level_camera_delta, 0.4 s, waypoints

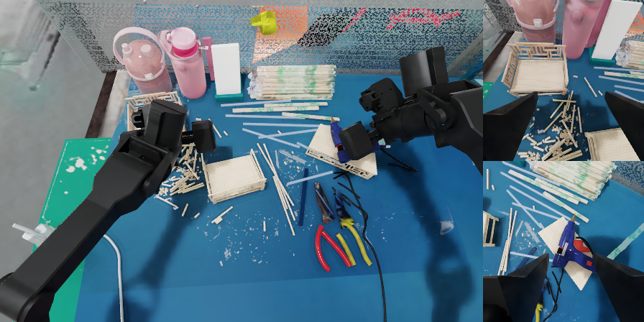R 265 558 290, -20 91 35, 88 1 47, 56. L -149 577 299, -3 70 71, 99 -8 11, 86. Camera 720, 0 93 37, 100 0 0

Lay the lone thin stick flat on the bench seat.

R500498501501500500501 L576562565499498496500
